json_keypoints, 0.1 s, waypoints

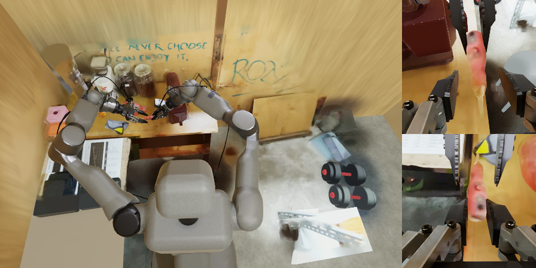R 576 209 166, -7 71 -70, 100 10 0, 21. L 573 248 161, 4 -74 -67, -100 -6 0, 42. Camera -155 -30 1235, 50 -2 -87, -3 -100 1
{"right": {"points": [584.5, 124.1, 250.1, 556.0, 207.1, 165.8, 596.8, 211.2, 166.0]}, "left": {"points": [568.6, 337.4, 240.4, 542.3, 246.2, 160.6, 604.7, 249.8, 160.4]}}

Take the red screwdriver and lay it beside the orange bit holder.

{"right": {"points": [583.5, 124.0, 249.2, 566.4, 208.4, 165.0, 586.3, 210.2, 165.1]}, "left": {"points": [568.9, 337.4, 239.3, 563.1, 247.6, 159.4, 583.0, 248.6, 159.3]}}
